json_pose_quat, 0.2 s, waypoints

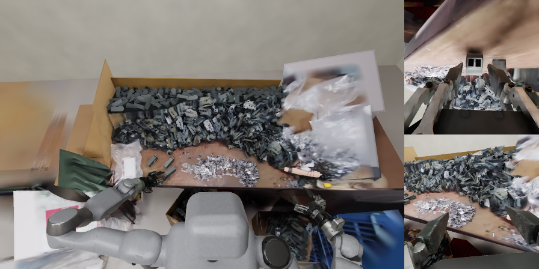R 293 -445 243, 88 38 -27, 39 -92 -2, 88. L 476 262 27, 56 -57 -60, 72 70 0, 41. Camera -104 38 1316, 57 0 -82, 0 -100 1
{"right": {"position": [0.293, -0.445, 0.243], "rotation": [0.128, -0.783, -0.154, -0.589], "gripper": 0.088}, "left": {"position": [0.476, 0.262, 0.027], "rotation": [0.409, 0.347, 0.826, -0.175], "gripper": 0.041}}

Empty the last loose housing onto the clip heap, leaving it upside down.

{"left": {"position": [0.477, 0.263, 0.033], "rotation": [0.409, 0.347, 0.826, -0.174], "gripper": 0.043}}
